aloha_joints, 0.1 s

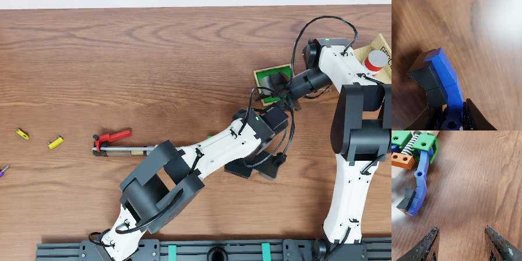R joints 1 135 102 -76 -53 -117, 385 -119 75, -20 80 -57, 96 26 2, 37. L joints -53 122 87 -59 3 58, 228 -54 36, -6 2 -100, -94 34 7, 14. Camera 22 31 905, 33 3 -94, 0 -100 -4
[-0.926, 2.122, 1.520, -1.022, 0.056, 1.012, 0.15, 0.020, 2.365, 1.772, -1.328, -0.930, -2.039, 0.40]

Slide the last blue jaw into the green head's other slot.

[-0.910, 2.080, 1.497, -1.018, 0.051, 1.027, 0.00, 0.020, 2.365, 1.772, -1.328, -0.930, -2.039, 0.41]
